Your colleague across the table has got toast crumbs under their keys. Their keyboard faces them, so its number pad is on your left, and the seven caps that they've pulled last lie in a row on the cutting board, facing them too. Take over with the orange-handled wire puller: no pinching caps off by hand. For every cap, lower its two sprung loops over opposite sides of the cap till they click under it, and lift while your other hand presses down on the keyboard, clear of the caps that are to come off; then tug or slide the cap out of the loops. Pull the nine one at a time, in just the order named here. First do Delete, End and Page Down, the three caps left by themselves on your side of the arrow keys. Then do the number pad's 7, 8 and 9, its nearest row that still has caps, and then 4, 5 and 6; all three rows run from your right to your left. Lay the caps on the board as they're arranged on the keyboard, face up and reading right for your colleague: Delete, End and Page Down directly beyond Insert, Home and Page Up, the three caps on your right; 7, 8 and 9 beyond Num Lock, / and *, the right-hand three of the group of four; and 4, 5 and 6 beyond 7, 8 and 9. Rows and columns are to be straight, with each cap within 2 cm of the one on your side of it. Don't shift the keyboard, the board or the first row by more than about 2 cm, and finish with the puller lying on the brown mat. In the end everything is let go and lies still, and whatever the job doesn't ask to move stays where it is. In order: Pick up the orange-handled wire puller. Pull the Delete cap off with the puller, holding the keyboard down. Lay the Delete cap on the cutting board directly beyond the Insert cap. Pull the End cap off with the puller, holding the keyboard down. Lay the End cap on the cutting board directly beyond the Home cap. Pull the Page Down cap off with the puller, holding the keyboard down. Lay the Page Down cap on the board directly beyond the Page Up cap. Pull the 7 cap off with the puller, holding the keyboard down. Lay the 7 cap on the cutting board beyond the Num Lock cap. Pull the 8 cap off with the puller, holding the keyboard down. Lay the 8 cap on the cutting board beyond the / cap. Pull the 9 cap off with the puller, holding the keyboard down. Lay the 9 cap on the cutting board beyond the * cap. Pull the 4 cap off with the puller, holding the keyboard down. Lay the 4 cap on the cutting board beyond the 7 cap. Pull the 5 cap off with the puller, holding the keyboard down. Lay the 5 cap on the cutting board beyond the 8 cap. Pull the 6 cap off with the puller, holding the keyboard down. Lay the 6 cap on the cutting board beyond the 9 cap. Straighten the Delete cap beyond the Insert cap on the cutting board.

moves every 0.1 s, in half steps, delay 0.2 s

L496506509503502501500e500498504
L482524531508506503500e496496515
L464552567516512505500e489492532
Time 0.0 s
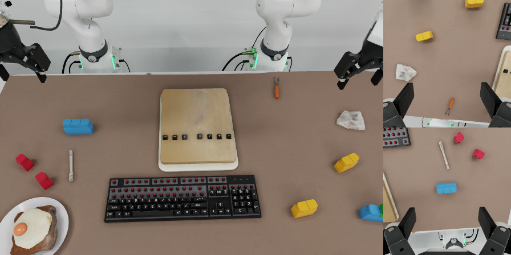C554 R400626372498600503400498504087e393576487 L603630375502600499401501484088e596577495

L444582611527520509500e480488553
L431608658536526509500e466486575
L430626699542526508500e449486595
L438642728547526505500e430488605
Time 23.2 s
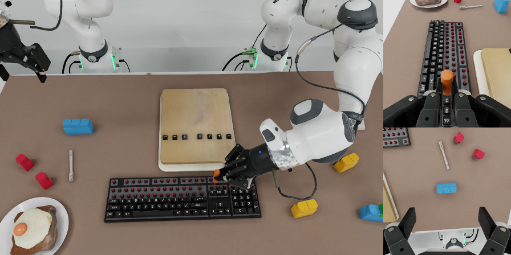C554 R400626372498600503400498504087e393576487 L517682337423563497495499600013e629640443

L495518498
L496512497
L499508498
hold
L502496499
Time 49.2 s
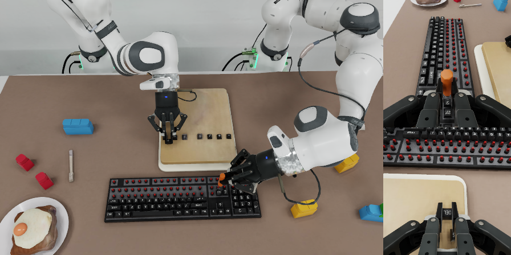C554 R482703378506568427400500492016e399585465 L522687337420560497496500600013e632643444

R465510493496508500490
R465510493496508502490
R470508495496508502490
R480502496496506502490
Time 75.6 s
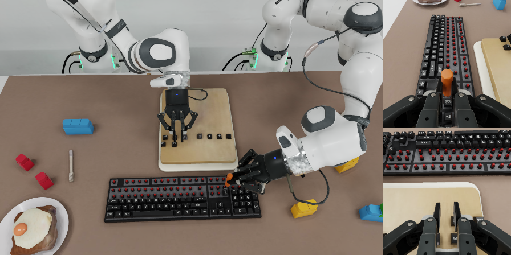C554 R492697376505566425400502495021e402587462 L527687337419559497496500600013e636643446

R577510452504502504500
R585520446507502505500
R588528444509502504500
R570530452509502504500 L498500501
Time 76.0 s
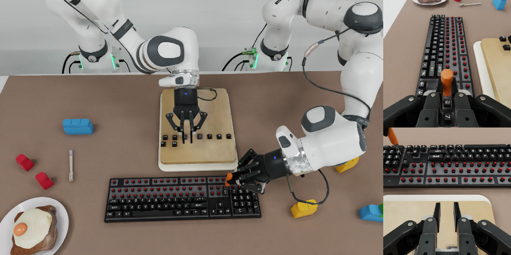C554 R501693371505564423400502495021e405590458 L527687337419559497496500600013e636643446

R571530451509502504500
R572524448507502505500 L498500501
R566518453507502505500 L499502498
R572518452507502505500 L499504498
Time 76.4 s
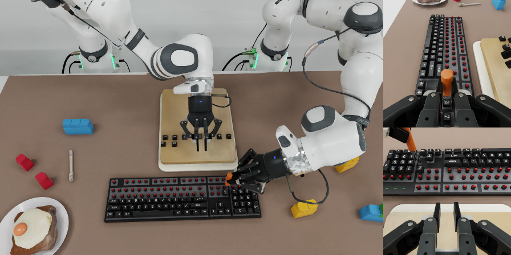C554 R513695364505565424400502495021e410599449 L527687338419559497496500600013e636643446

R578518450507502505500 L499506498
R565518456505502506500 L499506498
R570522456507502505500 L499510498
R573522454508502507500 L499512498
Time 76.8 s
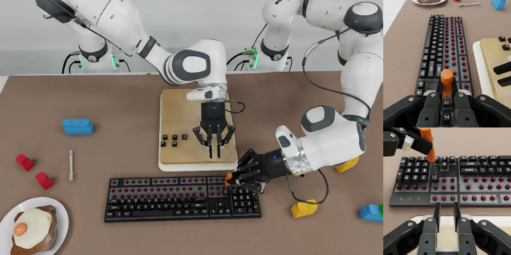C554 R522695359506565424400502495021e416606445 L527687338419559497496499600013e636643446

R575524453508502507500 L499516498
R575526453508502507500 L499516498
R565538461507502505500 L498518496
R556546465507502505500 L498516496
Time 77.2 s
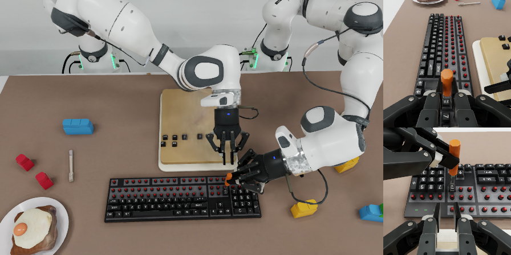C554 R534695352506565424400502494021e424616442 L527688338420560497496499600013e636643446

R542554472507502505500 L497516495
R531556478505502506500 L497518495
R519554484505502506500 L496518496
R513550489504500507500 L496518496
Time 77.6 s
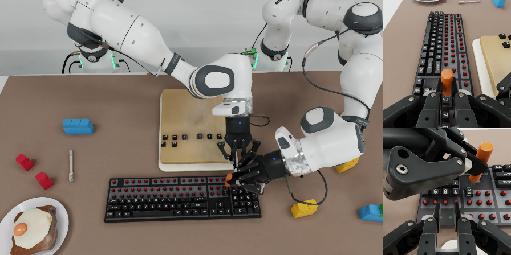C554 R539700349505566425400502495021e429624441 L527689338420560497496499600013e636643446

R509536491502500508500 L496518496
R507528492501500506500 L496520496
R507522492501498506500 L496522496
R506516495501498506500 L496522496
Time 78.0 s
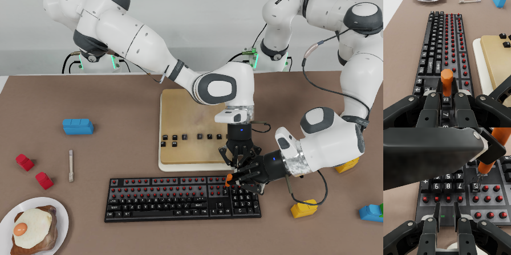C554 R540706349504567426400502496021e432628440 L527689338420560497496499600013e636643446

R506516495499498507500 L496522496
R506516495498498505500 L496520496
R506516495 L496520496
R506518495 L494518496
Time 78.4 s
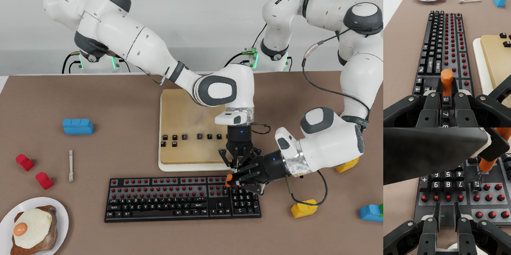C554 R540707349504567426400502496021e432629440 L527690338420560497495499600013e636643446

R507518496 L494512496
R509518496 L494504496
R509518496 L494502501
R509518496 L494500501
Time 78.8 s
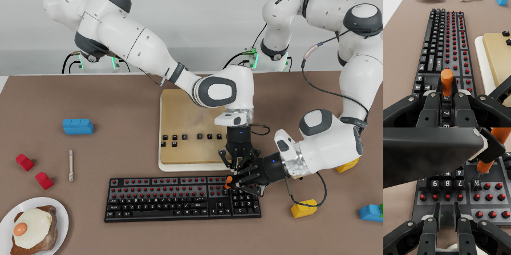C554 R540709349504567426400501496021e432630440 L527692337420559496495499600013e636644446

R509516496 L496500500
R509514496 L496500500
R509512496 L496500500e495496498
R509510496 L496500500e495496498
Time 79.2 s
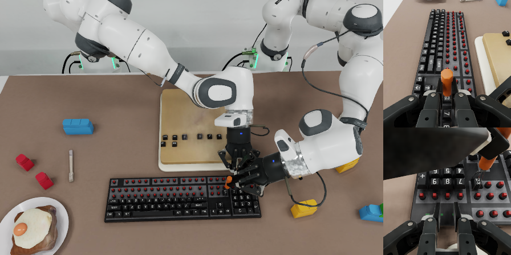C554 R540710349503567426400500496021e433631440 L527692337420559496495499600013e636644446

R509510496 L496500500
R505508497 L496500500
R504508498 L496500500
R500508500 L496500500
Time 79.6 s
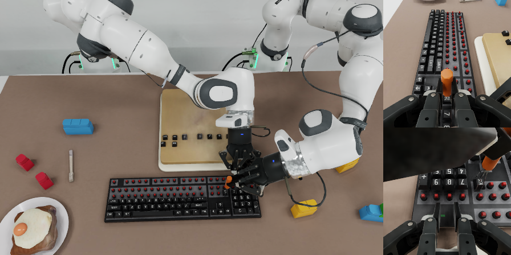C554 R541710348503566425400500496021e434631440 L527692337419559497496500600013e636644446

R498508501 L496500500
R496508502
R497508504
R497508504
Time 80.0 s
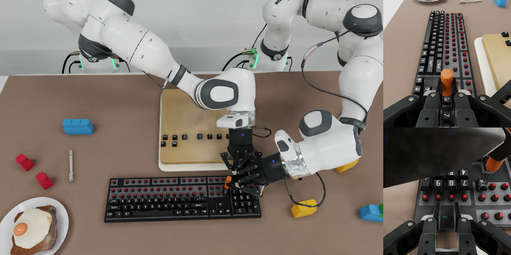C554 R541710348503566425400500495021e434632440 L527692337419558497496499600013e636644446

R496508502
R496508502
R496508502 L504500498
R497512504 L504500498
R497516504 L504500498
R496520502 L504500498
R496524502 L504498498
R496524502 L504494498
R497524504 L505490497
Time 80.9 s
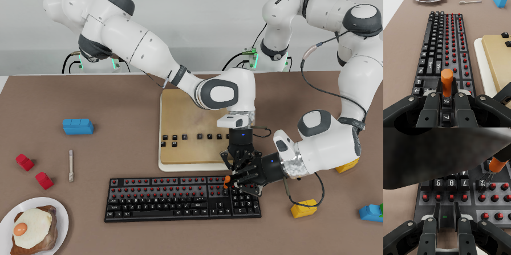C554 R541710348503566425400500495021e434632440 L526692338419558497496499600013e635644445

R496524502 L505480497
R496524502 L505470497
R497524504 L505460497
R496524502 L505450497
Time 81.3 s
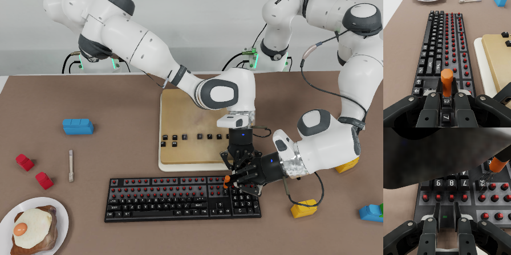C554 R541710348503566425400500495021e434632440 L526691338419559497496500600013e635643445

R497524504 L505446497
R497524504 L505444497
R497520504 L513454498
R497514504 L520464499
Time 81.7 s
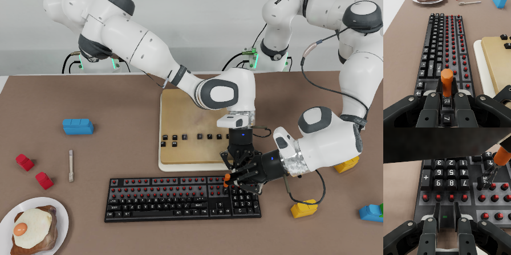C554 R541710348503566425400500495021e434632440 L526687338420559497496501600013e635641446

R497500504503500501534 L538472501
R496484502503500501534 L555476506
R497464499503500501534 L569478512
R497448495503502501521 L572478518
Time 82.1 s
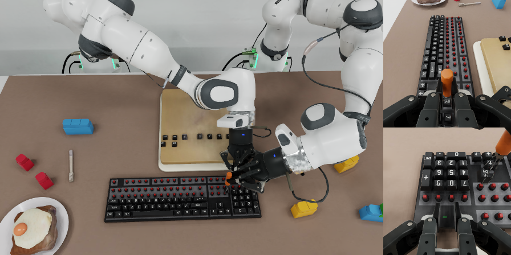C554 R541710348503566425400499495040e434632440 L529686337420560496496501600013e636639447

R496448496504502500509 L555478520
R495446489 L536478527
R491450487 L521478528498504505490
R489452483 L514478529498504505490
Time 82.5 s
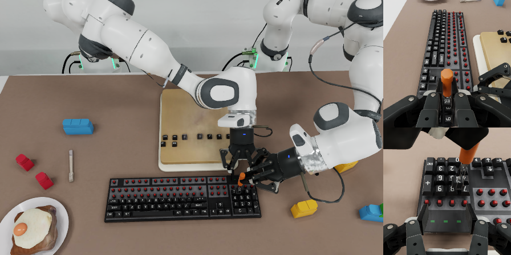C554 R542706346504567425400499495056e434632440 L537686338421561496495499600013e640639449

R490460489 L512478523498502505490
R491468491 L511478521
R494474492 L509478518
R493478490 L508476516
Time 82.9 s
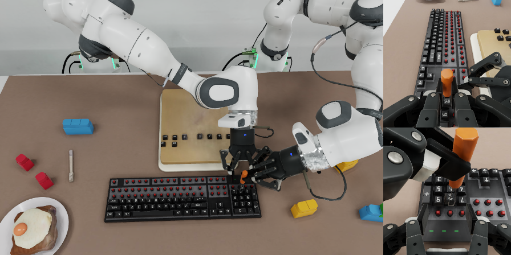C554 R541704343503566425400499495056e434632440 L538686339421561497495499600013e641639450

R494480487 L507476514
R496482491 L507476514
R498482492 L508480512
R499482494 L506488508
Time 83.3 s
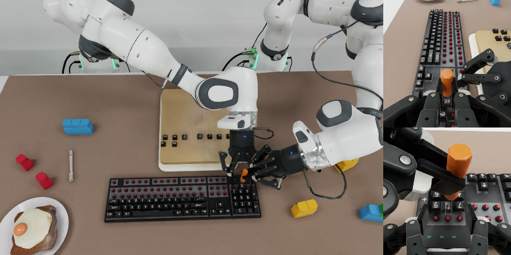C554 R540703340502566425400498495056e434633440 L538684341420560497496500600013e643639451

R501480497 L502496504
R503480501
R504480504 L494500496
R505480506 L493500495
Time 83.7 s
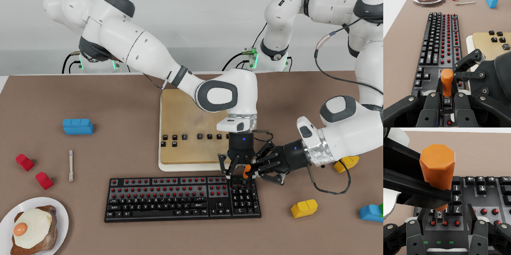C554 R539703339502566425400498496056e434633440 L540683342420559497496500600013e644638453

R505482506 L495500494
R500486504 L496500493
R496492502 L495502494
R494494501 L496502496
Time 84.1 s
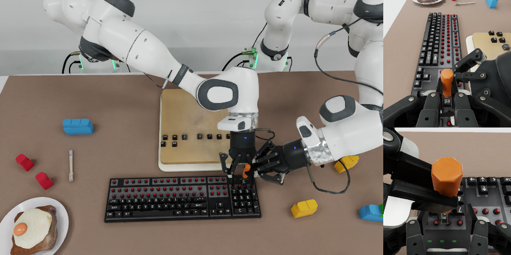C554 R541701340503568426400500495056e435633440 L539683342419559497496500600013e644639453

R494496501 L497500495
R494496501 L499500494
R495496503 L502500495
R497496504 L502500495
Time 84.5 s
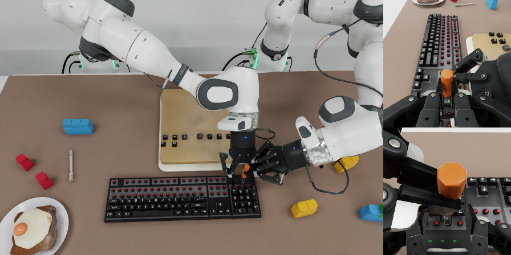C554 R540701339503568427400500496056e434633440 L539683342419558497496500600013e644639452

R497496504 L504500494
R497496504 L502500495
R497498504 L502500495
R497500504 L501502497
R497500504
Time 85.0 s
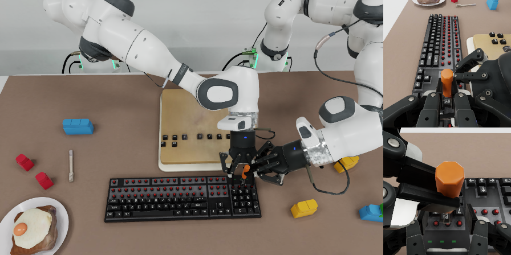C554 R540701339503568426400500496056e434633440 L539682341419558496495500600013e644639452

hold
L502504504
L502502504
L502502504
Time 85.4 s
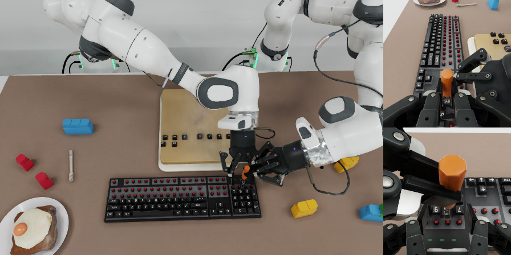C554 R540701340503568427400499495056e434633440 L539683341419558496495501600013e644639452

hold
hold
hold
R500500500499500498460
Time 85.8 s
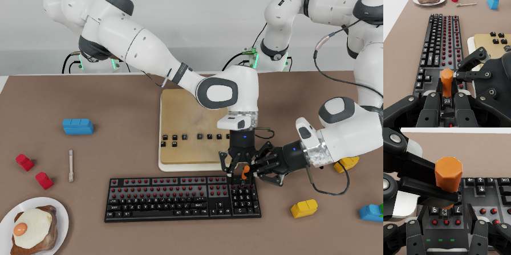C554 R540701340503568427400499495056e434632440 L539683341419559496496500600013e644639452

R500500500499500498460
R500500500499500498460
R499498498499500498471
R501500497499500498486
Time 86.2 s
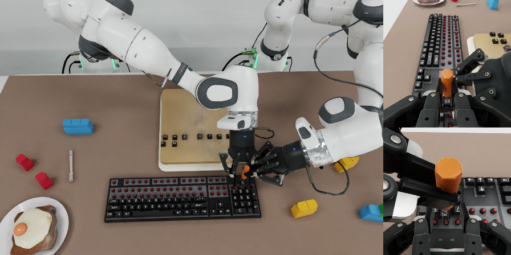C554 R540701340503568427400499495020e434632440 L539683341419559496496500600013e644639452

R501500497499500498495
L502494499
L503488501
L503470501
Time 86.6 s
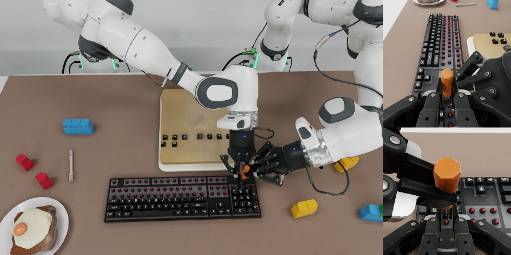C554 R540701340503568426400499496016e434632440 L539683341419559496496500600013e644639452

L501456502
L501454502
R501508502 L501450502
R499516503 L499450503
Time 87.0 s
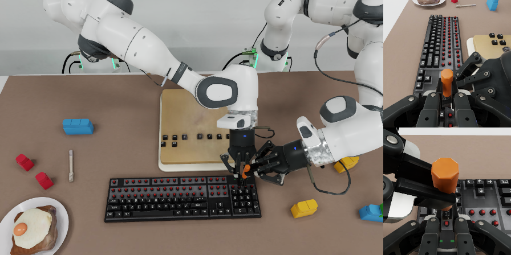C554 R540698339503567426400500496016e434631440 L539680341419558497496500600013e644639452

R500520504 L499448503
R497522504 L498446501
R501512502 L502456504
R507498496 L504474504
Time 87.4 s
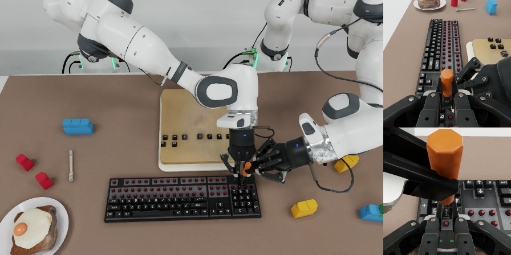C554 R539701340502567426400499496016e433631440 L538675341418557496496500600013e644638452

R509490496 L504480504
R510490497 L504480504
R509490496 L503482505
R506492495 L503486505
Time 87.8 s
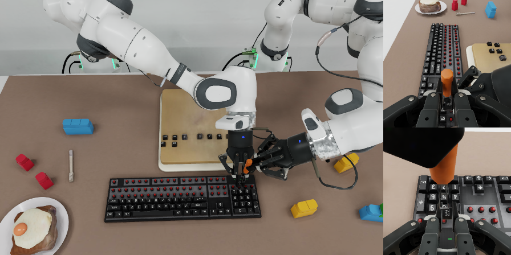C554 R539701340503567426400499495016e433631440 L538672341418557496496500600013e643637452

R504496496 L504490507
R503502496 L504490507
R502504499 L504492507
R502506499 L503492505
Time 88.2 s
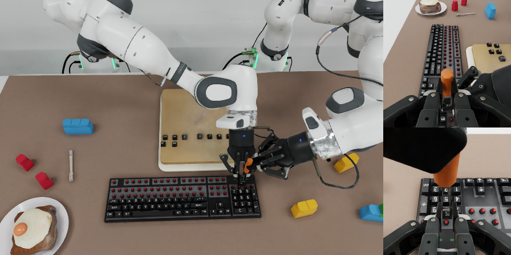C554 R540700340503567426400500496016e433631440 L538671341418557496496500600013e643637452

L503496505
L502500504
L502506504
L501506502
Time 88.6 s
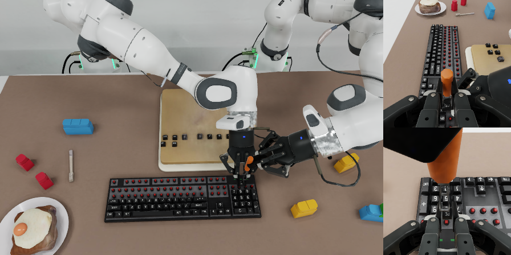C554 R540701340503568427400500496016e433632440 L539670341419559496495500600013e643635453

L499506503
L497502504
L496500502
L495498503
